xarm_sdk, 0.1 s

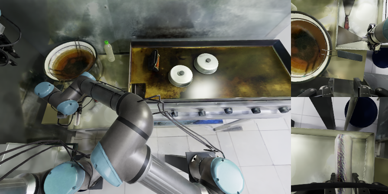R 341 458 113, -6 0 -100, -12 99 0, 33. L 491 598 469, 0 2 -100, -99 -13 -1, 40. Camera 89 2 922, 40 -1 -91, -2 -100 0
right.set_servo_cartesian([341.1, 458.3, 112.9, 179.8, -3.5, -172.9])
right.set_gripper_position(325)
left.set_servo_cartesian([490.8, 597.7, 469.4, -179.7, 1.2, -82.4])
left.set_gripper_position(390)

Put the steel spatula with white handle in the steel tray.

right.set_servo_cartesian([340.1, 458.2, 105.2, 179.6, -3.3, -172.8])
right.set_gripper_position(0)
left.set_servo_cartesian([490.7, 597.7, 469.3, -179.6, 1.2, -82.4])
left.set_gripper_position(385)
